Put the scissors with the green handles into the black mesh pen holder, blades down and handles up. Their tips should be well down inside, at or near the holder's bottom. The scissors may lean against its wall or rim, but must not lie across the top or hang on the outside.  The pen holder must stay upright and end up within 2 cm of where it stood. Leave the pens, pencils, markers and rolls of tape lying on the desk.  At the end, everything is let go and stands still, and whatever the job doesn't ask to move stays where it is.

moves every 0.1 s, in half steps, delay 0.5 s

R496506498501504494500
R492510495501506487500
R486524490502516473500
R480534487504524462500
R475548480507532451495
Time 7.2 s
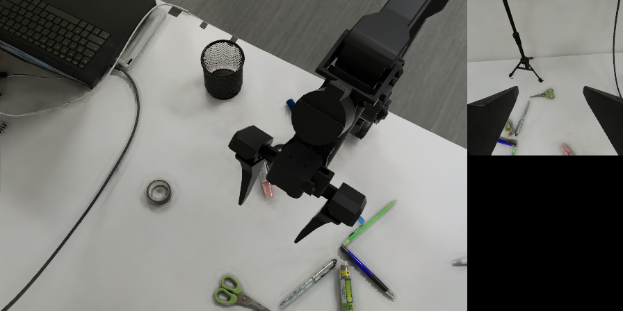C568 R511660294457567439418500558086

R470556479508538445495
R470564479508542445494
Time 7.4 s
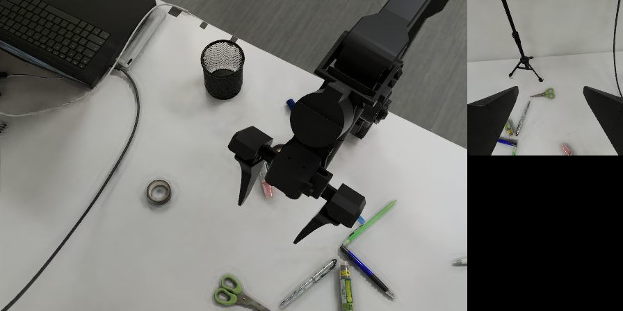C568 R510662294459570442421504561086

R473568479509544447500
R474570481513544449494
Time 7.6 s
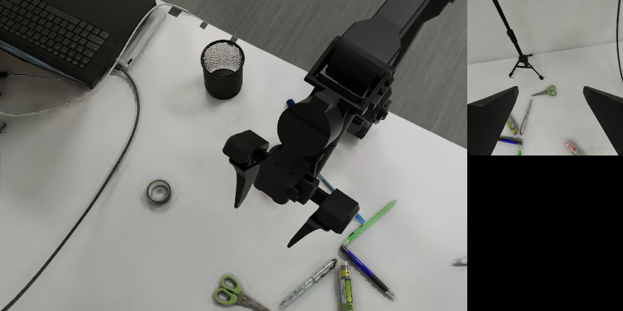C568 R508666292464577447428514568085

R475570480514544451500
R478574483517546452495
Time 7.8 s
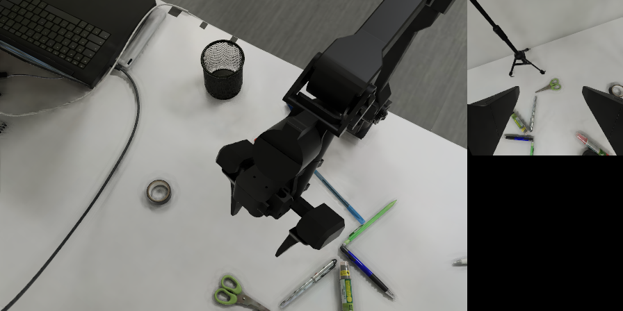C568 R505671291470583452438522576079

R478576483518548453495
R481576486519548455500
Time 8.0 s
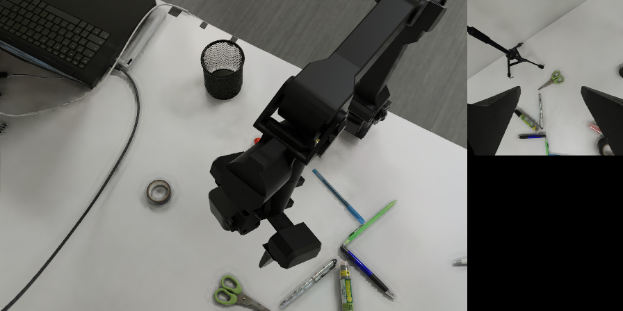C568 R502680289481590461460529587075

R483578487520548457500
R486578490522548460500
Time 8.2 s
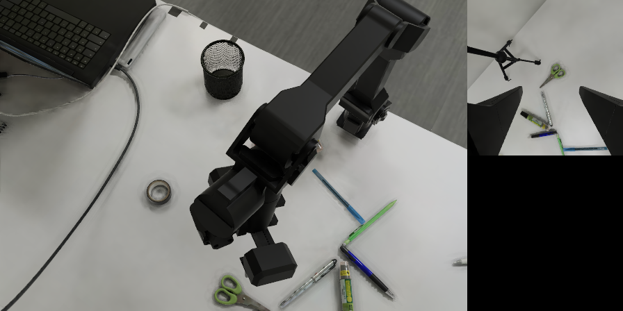C568 R500685288488594467475530592075

R488576489523546462500
R492572491519536471500
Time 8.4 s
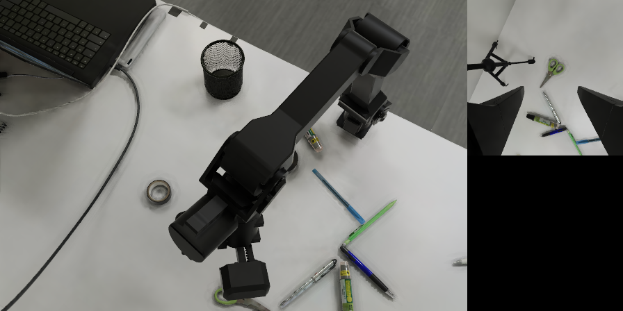C568 R498693286499597474496526596068

R494568494515528479500
R498552497507514488500
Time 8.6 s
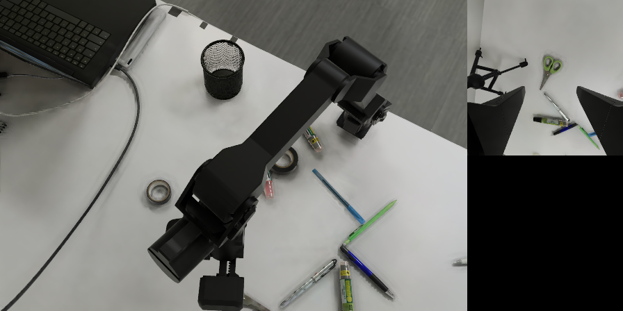C568 R496701285509598480515518597068

R498534497502506496500
R499514498
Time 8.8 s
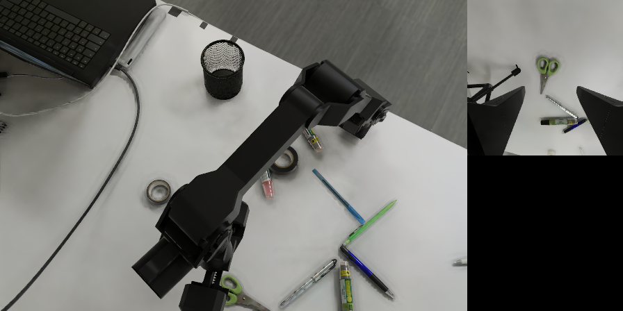C568 R495709285519597486533507594068

R500506500
hold
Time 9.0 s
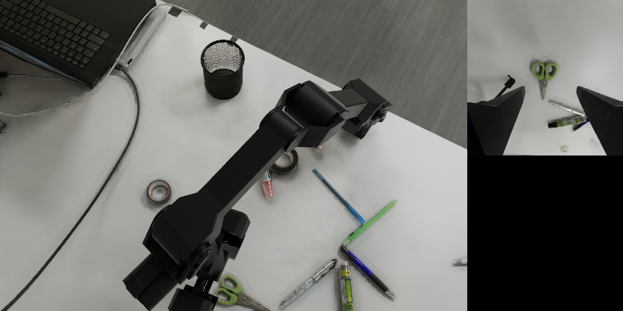C568 R495716284526596490543498590068

hold
hold
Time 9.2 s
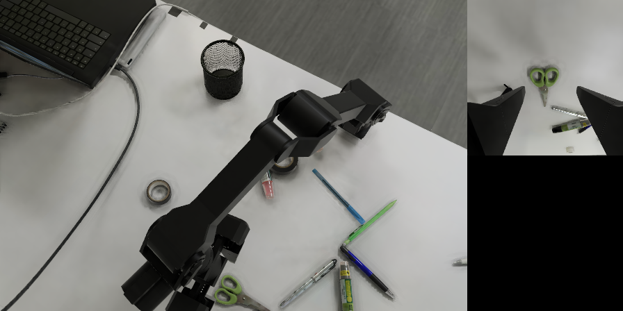C568 R495720284527596490545497589068

hold
R503506493
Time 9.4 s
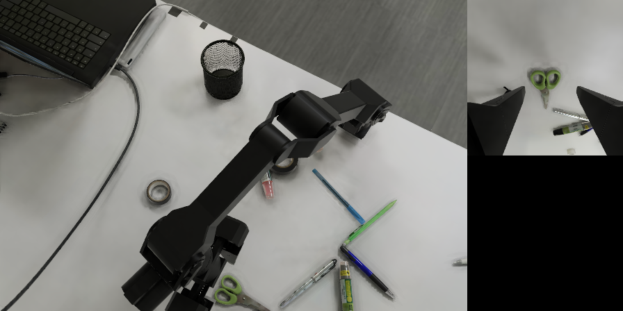C568 R495721284527596490545497589068

R504514488500498500500
R506528487
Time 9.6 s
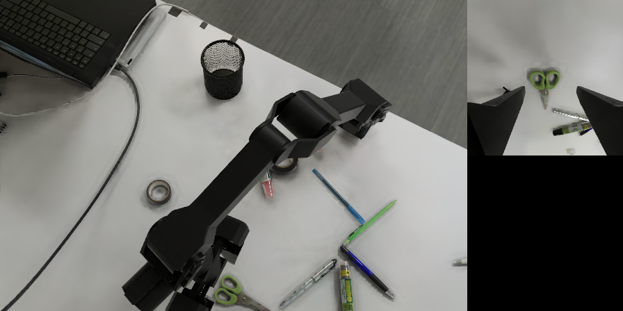C568 R495721284527596490545496589068

R504538488502496499500
R503534493
R502528496
R499518498
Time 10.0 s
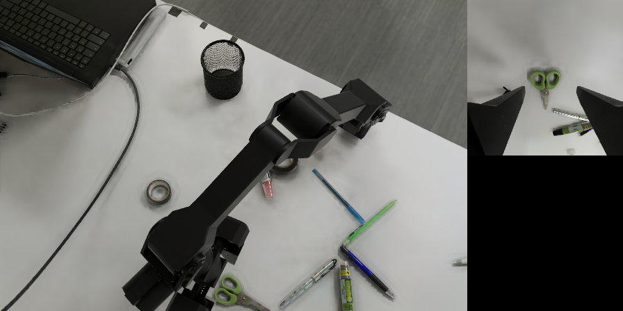C568 R495722283527596490545497589068

R499514498
R500506500
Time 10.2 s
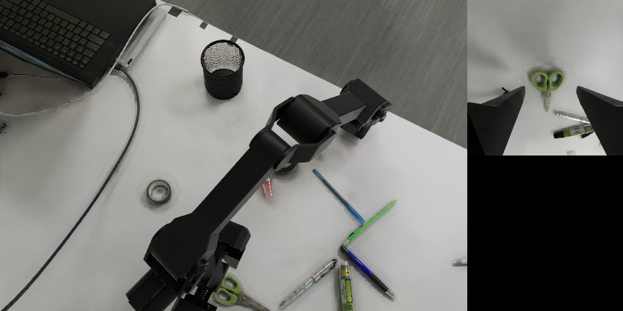C568 R496725282527596490544497590068

hold
hold
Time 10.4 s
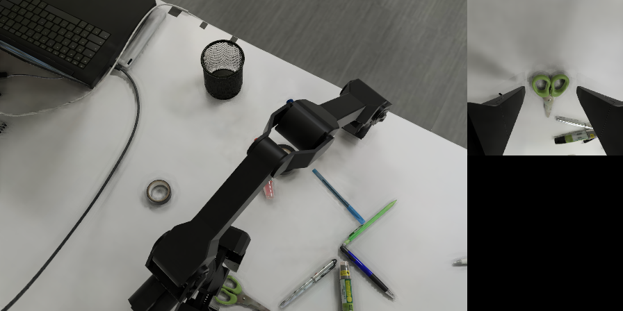C568 R496728282528596491543496590068

hold
R500502500500500500460
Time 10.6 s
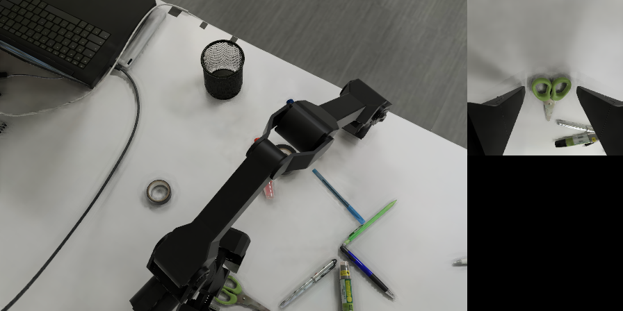C568 R496730282528596491543496590068

R500502500500500500460
R500500500500500500460
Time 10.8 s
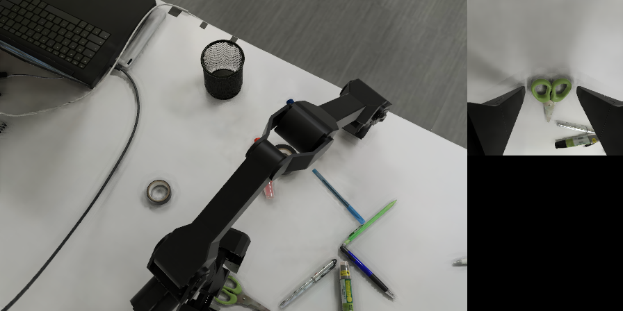C568 R496730282528596491543496590068

R500498500500500500460
R501500502500500500460
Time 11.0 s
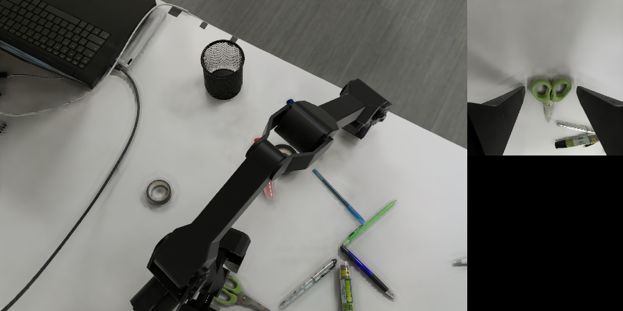C568 R496730282528596491543496590062

R500500500500500500460
R501486502
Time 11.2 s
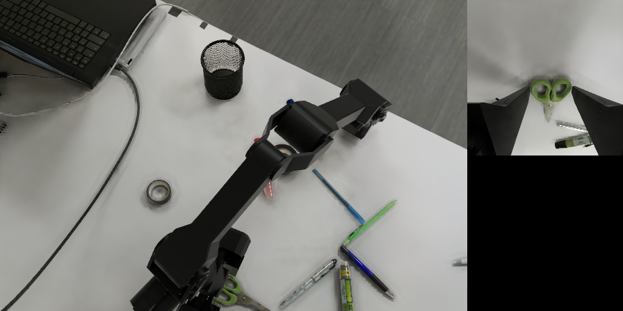C568 R496730282528596491543496590048

R498472501498498501490
R496442509493490512490
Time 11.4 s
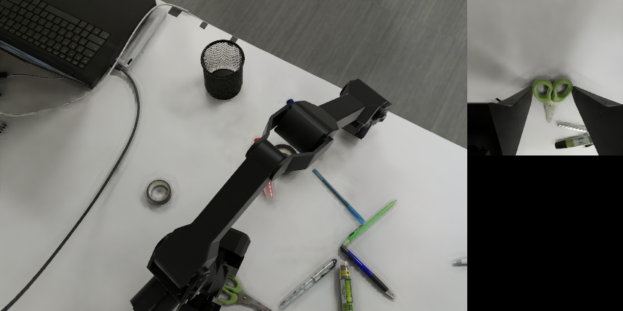C568 R496730282528596491543496590048

R497416518488484519490
R498402537483476532490
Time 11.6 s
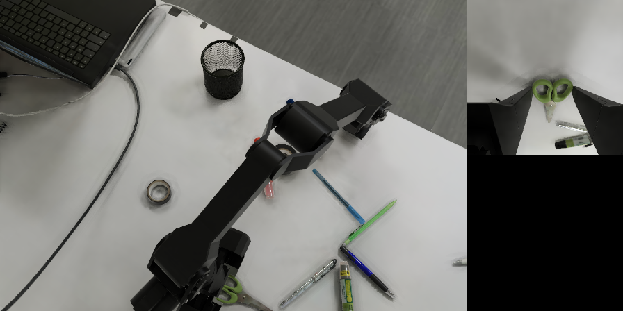C568 R496730282528596491543496590048

R497402552479472542490
R496408571481472548490
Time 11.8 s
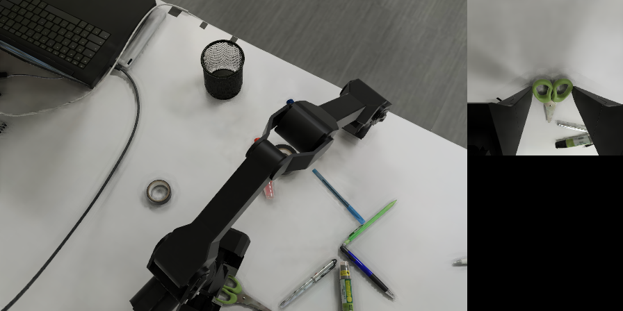C568 R496728282528596491543496590048

R495414581483474548490
R495424593489482550490
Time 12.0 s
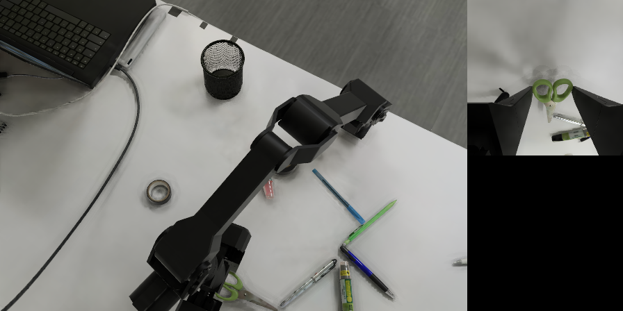C568 R496720283523597489538502593048

R495428600491486549490
R496436609495492548490
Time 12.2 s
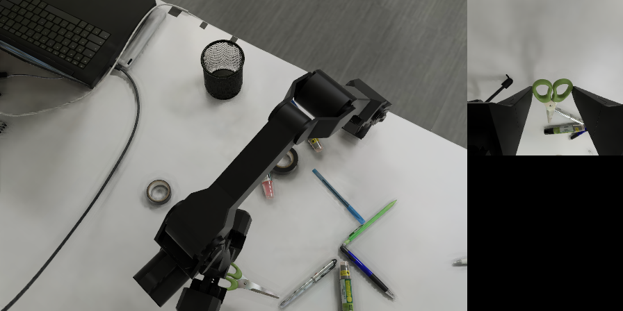C568 R495708290507598482525516596048

R496440614498498546490
R499448617503504546490
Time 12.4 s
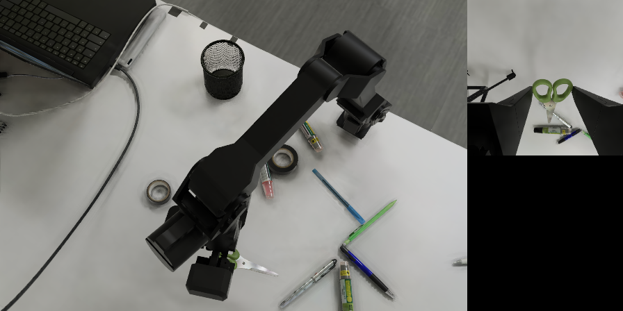C568 R495701296497597478516523596048

R497454623505508544490
R497462625510514541490
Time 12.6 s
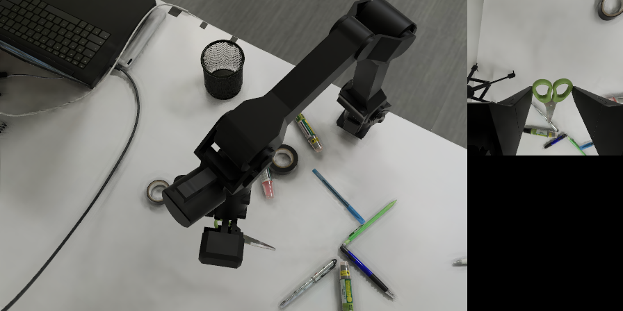C568 R494692308478594473505529596048

R495464626513520539490
R497470625516526537490
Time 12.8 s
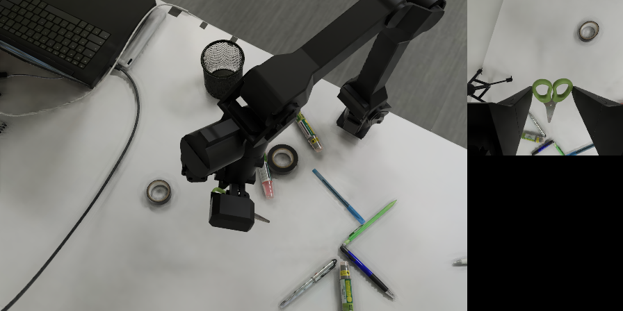C568 R494687317467590472500530595048

R498474627518528536490
R499480629520532532490
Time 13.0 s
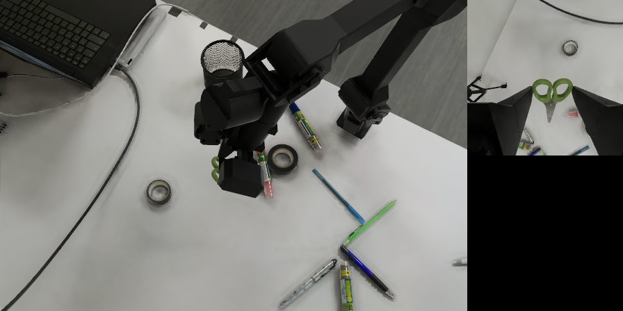C568 R493682329453584474498528596048

R499482629523536528490
R498488624525536524490
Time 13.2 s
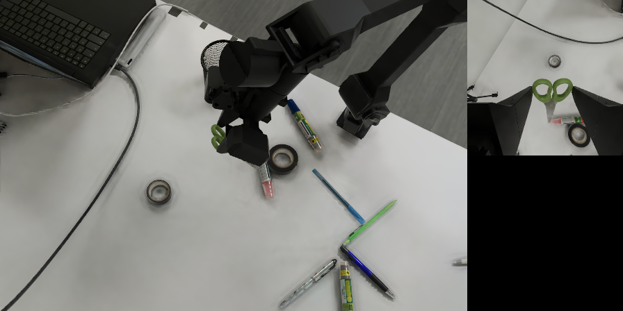C568 R493678341441578480500525597048

R500490623526538522490
R502496603521532518490
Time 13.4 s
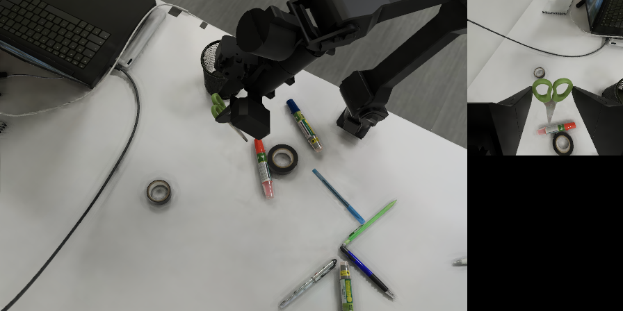C568 R493676354430571492508519598048

R500496585519528514490
R500498557513518509490
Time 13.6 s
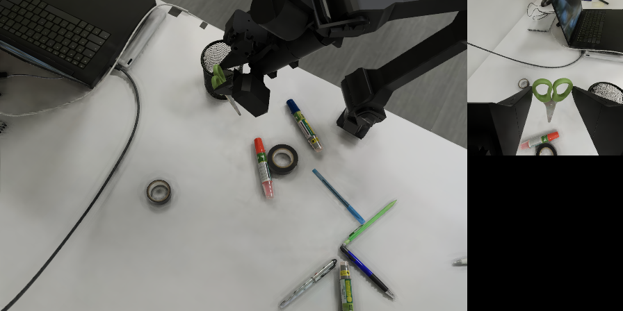C568 R493674367423564505517513598048

R501498535508510505490
R501500516504504502490
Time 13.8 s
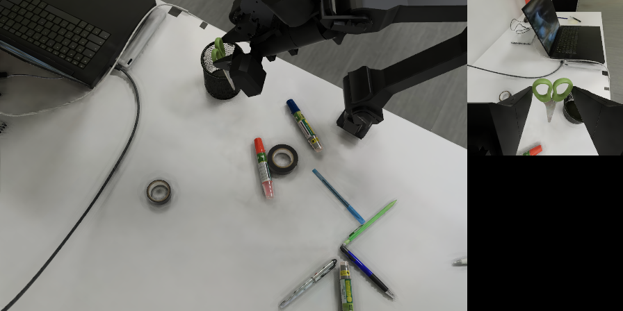C568 R493673379420557520528506596048

R500500504
hold
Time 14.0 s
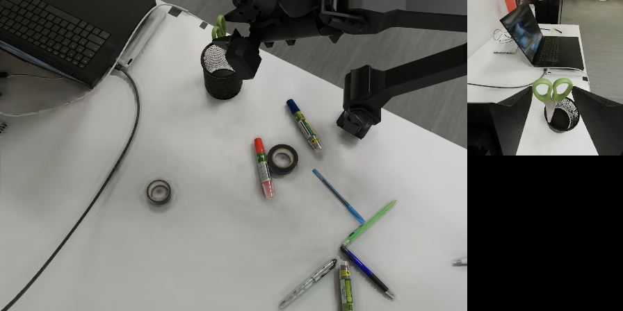C568 R493673388420551531538503593048

hold
hold
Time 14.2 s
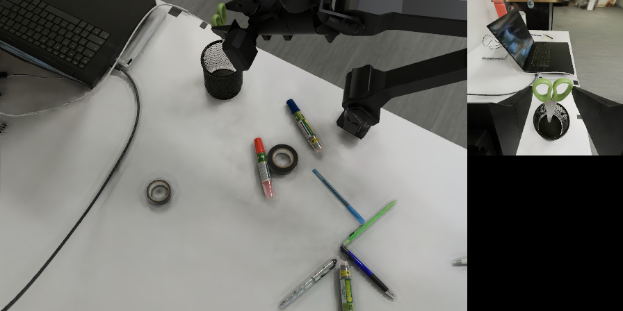C568 R493673392420548537542500591048

R497512499
R496526500
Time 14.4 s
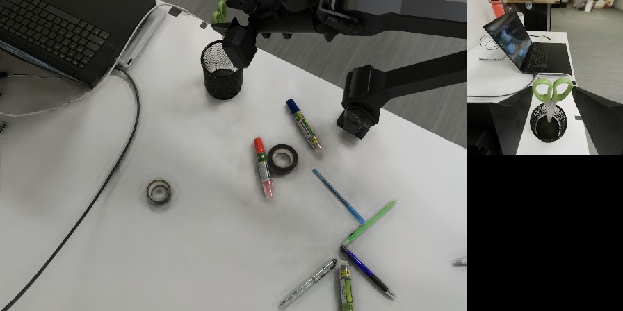C568 R493673393420548537542500591048

R496560500
R497582502
R498592501
R498588501
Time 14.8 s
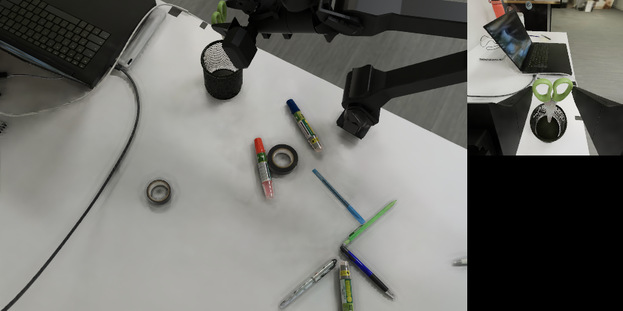C568 R493673393420548537542500591048

R500574500
R500560500
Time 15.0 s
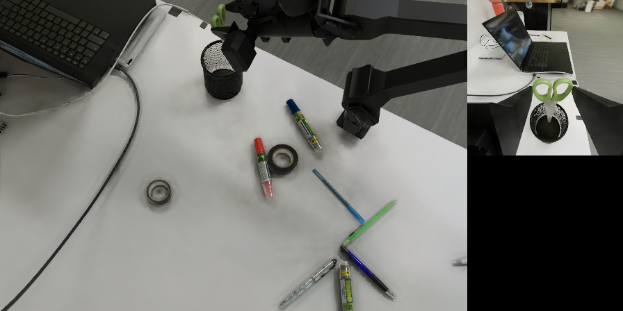C568 R492678393420548537542500591048

R499538498
R500526500
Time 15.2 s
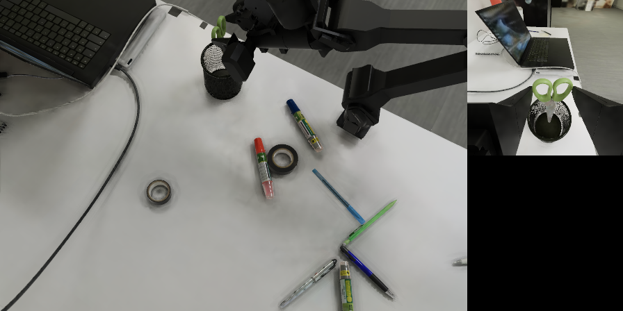C568 R492690393420548537542500591048

R500510500
R502506499
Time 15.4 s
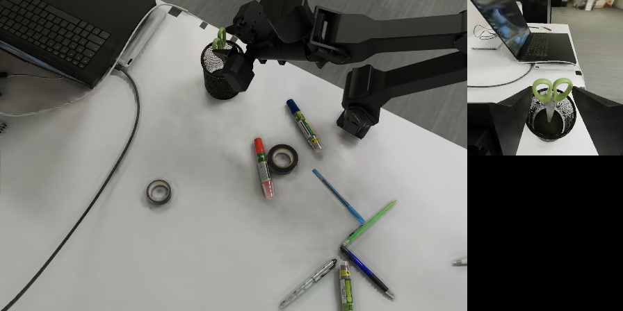C568 R493697393420548537542500591048

hold
hold
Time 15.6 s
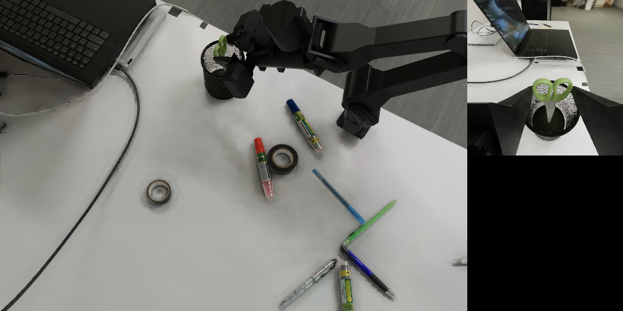C568 R492700393420547537542500591048

hold
hold
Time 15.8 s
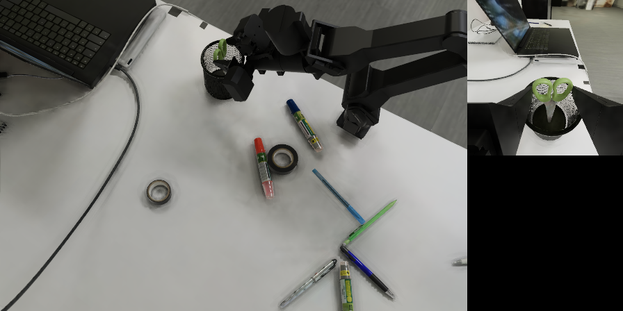C568 R493701393420547537542500591048

R500500500500500500522
R500500500500500500522
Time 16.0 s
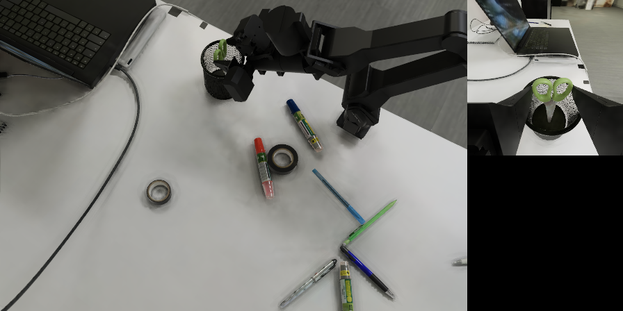C568 R493701393420548537542500591048

R500500500500500500521
hold
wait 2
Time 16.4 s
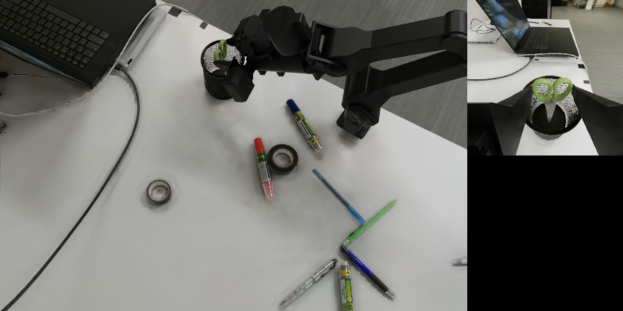C568 R493701393420548537542500591048

hold
hold
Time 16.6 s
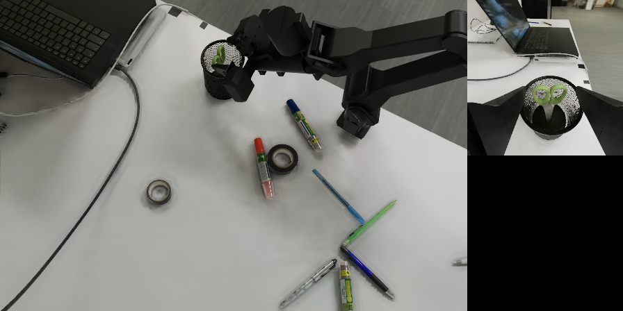C568 R493701393420548537542500591071

R503490498
R510482496
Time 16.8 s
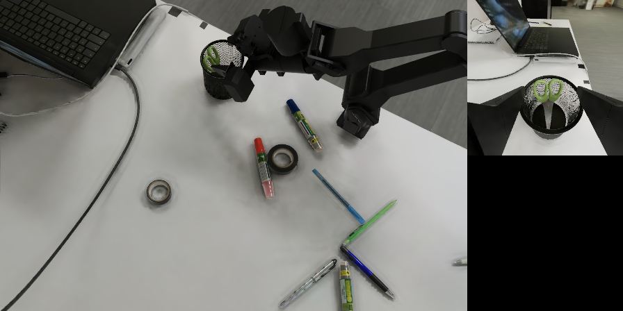C568 R493701393420548537542500591069

R513458494
R516440492
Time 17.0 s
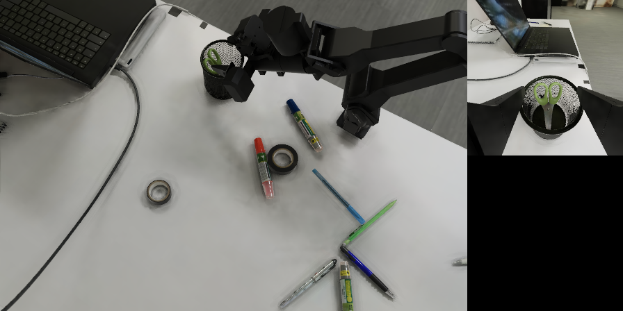C568 R493701393420548537542500591069

R511428495
R505428497
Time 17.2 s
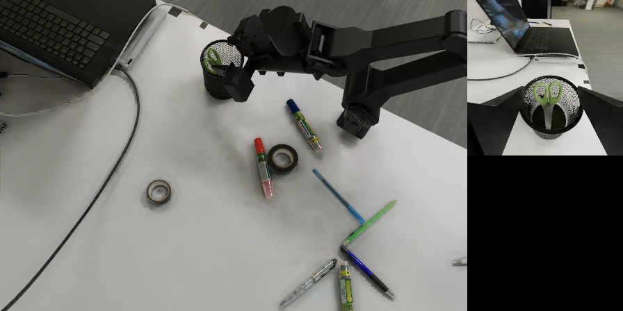C568 R493701393420547537542500591069

R500446500
R500464500
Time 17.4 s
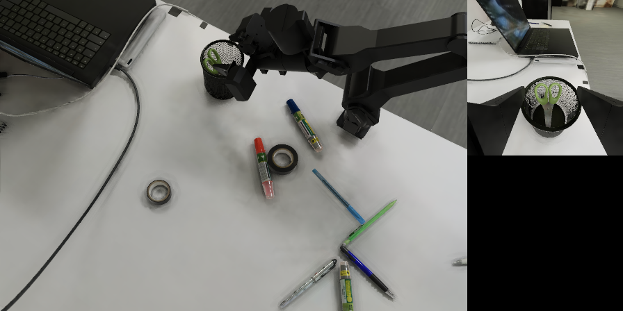C568 R494696392420548537542499591069

R500484500
R500494500
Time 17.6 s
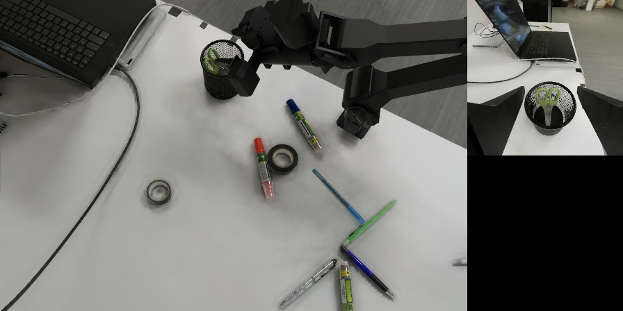C568 R495689391420548537542499591069

hold
hold
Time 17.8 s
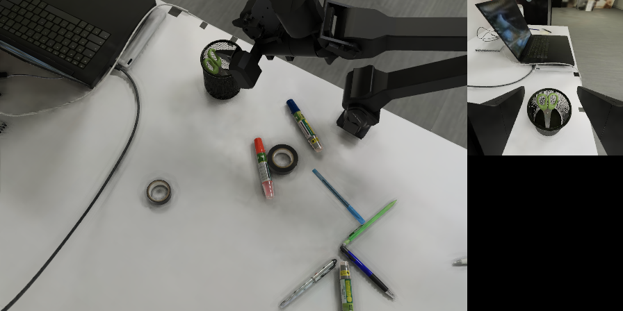C568 R495684392420547537542499591069

hold
hold
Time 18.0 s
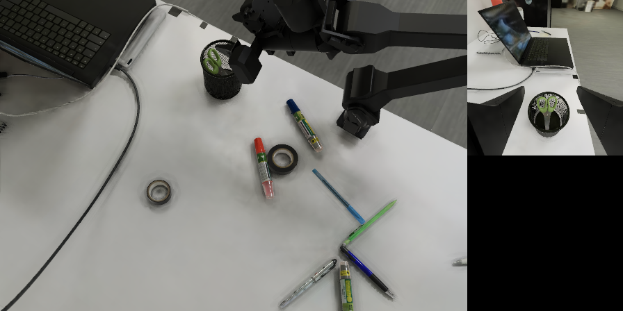C568 R495682391420547537542499591069

hold
hold
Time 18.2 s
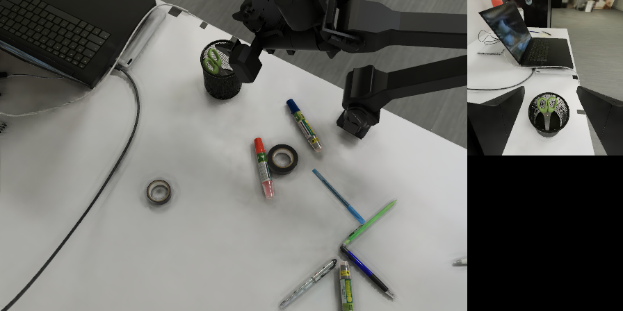C568 R495682392420547537542499591069

hold
hold
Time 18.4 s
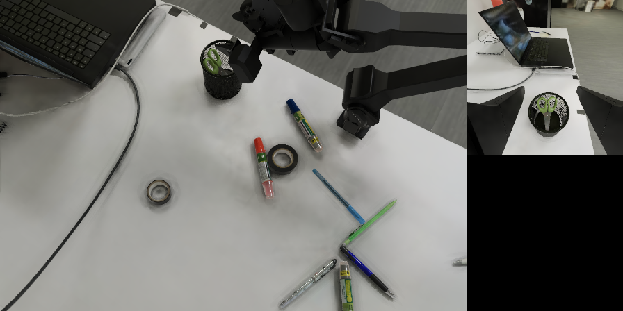C568 R495682392420547537542499591069

hold
hold
